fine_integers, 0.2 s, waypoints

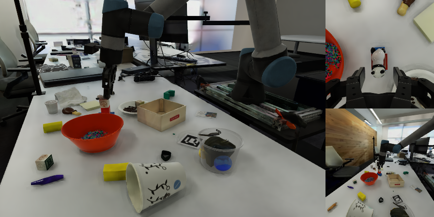R 621 -55 119, 16 -7 -99, -36 -93 0, 46. Camera 731 689 358, -37 -84 -39, -92 40 0
62102,-5493,11886,30413,-5740,2633,4628

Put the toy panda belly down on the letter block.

62047,-5466,12013,30429,-5744,2595,4634
